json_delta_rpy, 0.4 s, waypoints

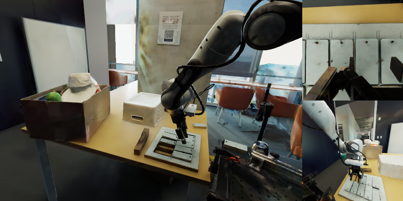R 524 -195 98, -38 -6 -92, -17 99 0, 61. Camera 352 525 559, 46 -83 -32, -86 -50 5

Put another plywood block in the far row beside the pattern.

{"arm": {"position": {"x": -1.8, "y": -29.9, "z": 2.6}, "rotation": {"roll": 0.1, "pitch": -2.9, "yaw": 1.7}, "grip": 0.70}}
